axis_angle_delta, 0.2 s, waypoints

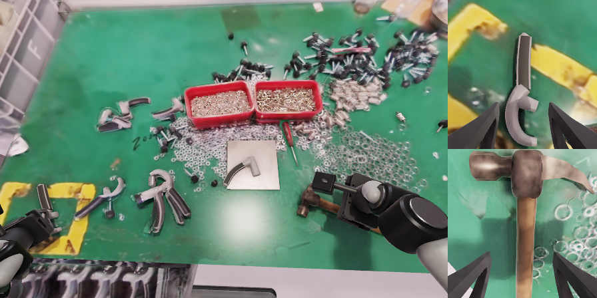R 481 -303 74, -1 1 -100, 92 -38 -1, 59. L 437 471 66, 56 37 -74, 55 -83 0, 48. Camera 385 -27 654, 39 4 -92, 3 -100 -3

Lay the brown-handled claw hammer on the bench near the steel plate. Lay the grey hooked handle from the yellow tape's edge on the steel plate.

right position: -0.5 -1.7 -2.6; rotation: -0.80 -0.12 -0.58 1.3; gripper: 6.0
left position: 2.3 1.5 -1.1; rotation: -0.01 -0.47 -0.88 1.0; gripper: 4.8
